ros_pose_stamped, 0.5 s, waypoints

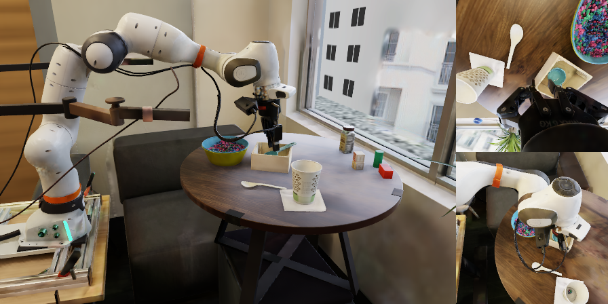R 697 -77 101, 14 -6 -99, -1 100 -6, 36. Camera 272 -1163 548, 22 90 -38, 97 -24 0
pose: {position: {x: 0.6966, y: -0.0774, z: 0.1012}, orientation: {x: -0.007, y: 0.997, z: -0.030, w: 0.070}}
gripper: {position: 0.0361}

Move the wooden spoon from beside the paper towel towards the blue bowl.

pose: {position: {x: 0.6341, y: -0.1733, z: 0.0712}, orientation: {x: 0.190, y: 0.982, z: 0.000, w: 0.000}}
gripper: {position: 0.0357}
